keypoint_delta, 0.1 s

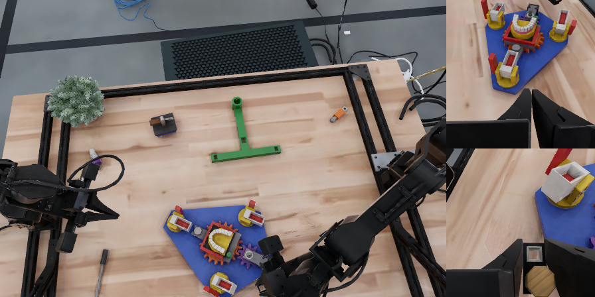R 74 823 29, -62 74 -24, -36 -1 93, 18. L -249 718 168, 79 60 -12, -15 -1 -99, 0. Camera 884, -1 91 41, 100 2 0

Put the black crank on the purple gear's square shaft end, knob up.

R492485519476497553499497529 L500500500500500500500500500
